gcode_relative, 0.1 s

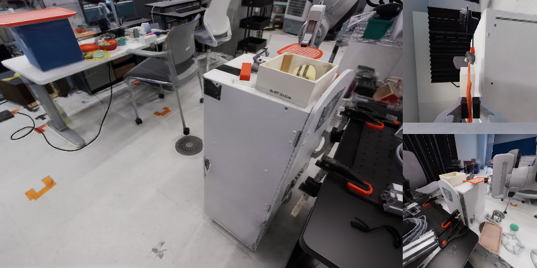R 551 -180 39, -15 98 -12, 1 -12 -99, 5. Camera 360 537 239, 50 -57 -65, -75 -66 -1

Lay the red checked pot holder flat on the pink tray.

G91 G1 X-0.7 Y-3.2 Z0.6 A-0.2 B0.0 C-0.1 S0.0
